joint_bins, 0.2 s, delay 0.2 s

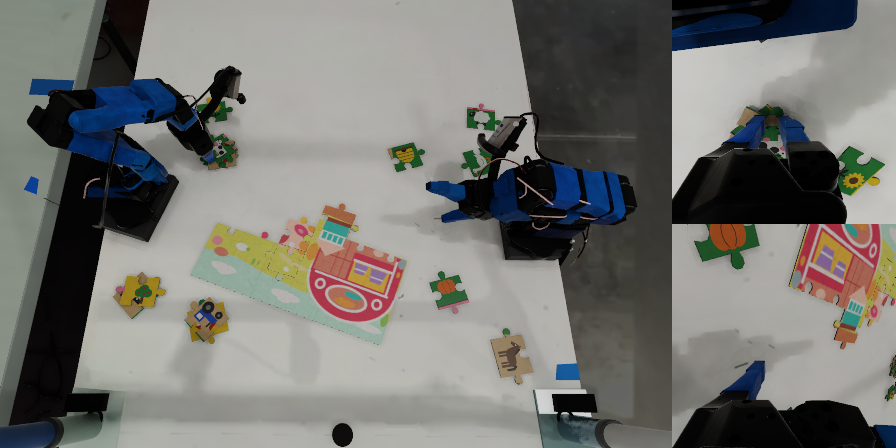R joints 2 -101 88 68 5, -4 -168 58, -2 58 -82, -7 81 58, 114. L joints -66 -25 64 50 86, 103 239 17, 3 -2 -100, 69 72 0, 11. Camera -262 -18 636, 37 2 -93, 8 -100 1

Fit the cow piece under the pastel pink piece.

128 128 128 128 128 255 127 129 128 126 127 0
